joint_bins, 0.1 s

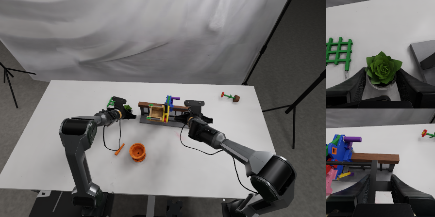R joints 28 96 -64 -52 40 80, 372 -95 192, 72 -1 -69, -3 -100 -1, 33. L joints 1 119 -57 46 -13 -35, 477 256 43, 68 -18 -71, -25 -97 1, 49. Camera -98 10 910, 57 4 -82, 6 -100 0

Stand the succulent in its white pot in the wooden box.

128 128 128 128 128 128 49 128 128 128 130 128 124 86
